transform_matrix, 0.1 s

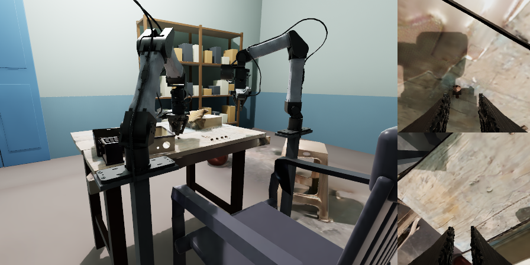R 200 -207 127, 1 0 -100, 59 81 1, 19. L 279 102 31, 2 -3 -100, 43 -90 4, 31. Camera -519 575 245, 78 -58 -23, -59 -81 0
right matrix: -0.811 0.585 0.011 0.200 0.585 0.811 0.000 -0.207 -0.009 0.006 -1.000 0.127; gripper: 0.019
left matrix: 0.904 0.427 0.025 0.279 0.428 -0.904 -0.028 0.102 0.010 0.036 -0.999 0.031; gripper: 0.031

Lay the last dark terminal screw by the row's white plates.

left matrix: 0.903 0.429 0.003 0.275 0.429 -0.903 0.001 0.107 0.003 0.001 -1.000 0.014
